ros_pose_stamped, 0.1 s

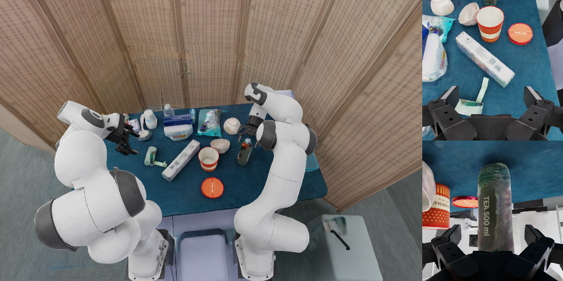R 482 -246 127, -82 35 -45, -40 -92 0, 85. L 385 293 293, 5 -57 -82, -100 -9 0, 85. Camera -160 -35 1172, 54 -1 -84, -1 -100 1
right_pose: {position: {x: 0.4816, y: -0.2462, z: 0.1274}, orientation: {x: -0.833, y: 0.175, z: 0.514, w: 0.105}}
right_gripper: {position: 0.0849}
left_pose: {position: {x: 0.3846, y: 0.2934, z: 0.2928}, orientation: {x: 0.703, y: -0.643, z: 0.222, w: 0.205}}
left_gripper: {position: 0.0850}

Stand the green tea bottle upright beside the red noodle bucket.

right_pose: {position: {x: 0.4889, y: -0.2498, z: 0.1286}, orientation: {x: -0.833, y: 0.176, z: 0.514, w: 0.103}}
left_pose: {position: {x: 0.3848, y: 0.2934, z: 0.2929}, orientation: {x: 0.703, y: -0.644, z: 0.222, w: 0.205}}
